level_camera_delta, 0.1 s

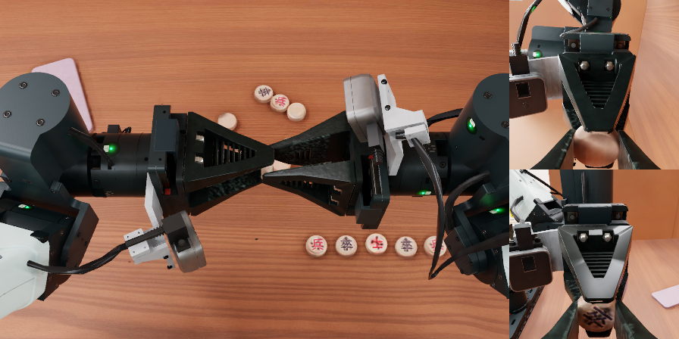R 18 459 231, -100 0 0, 0 4 100, 23. L 1 459 230, 100 1 0, -1 100 -3, 23. Camera 707, 0 90 44, 100 0 0

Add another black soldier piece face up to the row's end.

R500500500500500500477 L500500500500500500535
